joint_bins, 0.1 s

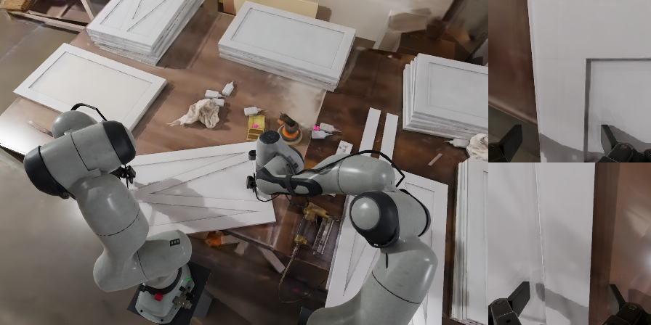R joints -6 49 47 -108 -44 128 36, 456 84 18, -10 -6 -99, 49 -87 0, 88. L joints 42 21 11 -139 -1 152 24, 262 670 17, -11 -5 -99, 49 -87 -1, 88. Camera -43 -15 1203, 44 17 -88, 36 -93 0

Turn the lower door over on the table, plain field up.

128 128 128 128 128 128 128 242 128 128 128 128 128 128 128 243
